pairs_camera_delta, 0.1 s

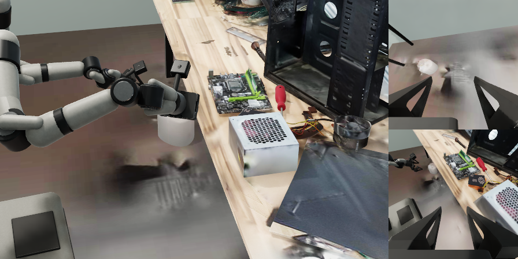R -21 -57 1700, 29 8 95, 95 13 -30, 53. L -190 -138 2411, 69 32 65, 26 72 -64, 89. Base. Camera 1067, 0 -82 -57

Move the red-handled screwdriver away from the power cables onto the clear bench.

R: position x=+0 y=+0 z=+0 grip=+1 | L: position x=+0 y=+0 z=+0 rotation rx=+0.1 ry=+0.0 rz=+0.0 | base forward=+10 left=-2 turn_left=+0.6
